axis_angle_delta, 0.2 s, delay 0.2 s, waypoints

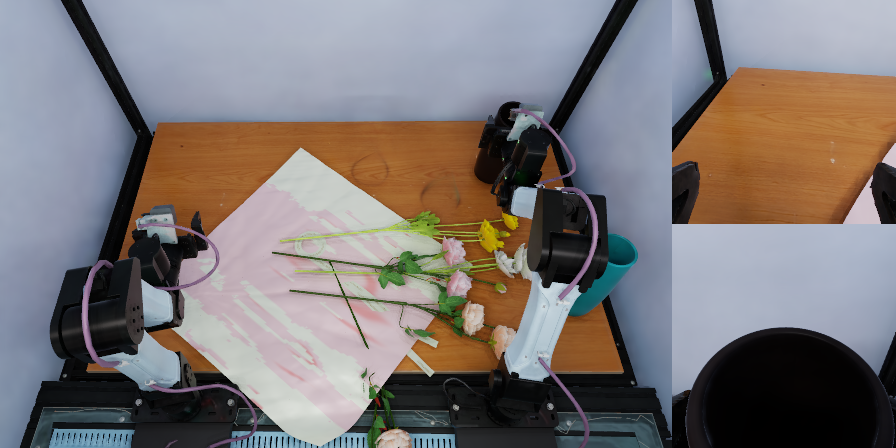R 589 -383 185, 99 -12 -11, -12 -99 0, 88. L 360 367 123, 98 10 -20, 11 -99 2, 88. Camera -173 -5 959, 53 2 -85, 2 -100 -2

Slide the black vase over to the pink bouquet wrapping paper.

right position: 0.0 -0.2 -0.7; rotation: 0.00 0.66 -0.75 1.6
left position: 0.0 0.0 0.0
